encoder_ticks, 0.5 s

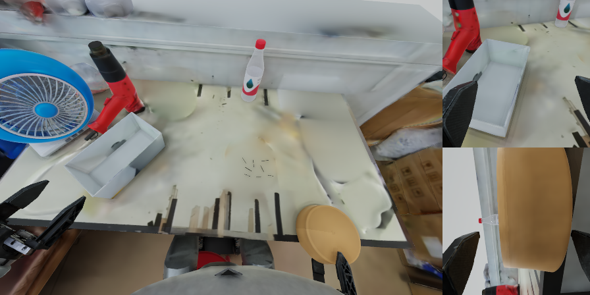R joints 49 -4 -18 21 93 27 69, 32 -270 27, 97 -24 -6, -6 3 -100, 82. L joints 16 19 75 -38 -19 45 -84, 165 286 183, 90 -36 -25, -37 -93 2, 82. Camera 101 12 473, 47 -5 -88, -3 -100 4
2602,2002,1842,2287,3110,2351,2833,82,2230,2269,2898,1619,1830,2563,1088,82

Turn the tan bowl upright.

2599,2018,1812,2276,3093,2362,2826,44,2230,2269,2898,1619,1830,2563,1088,82
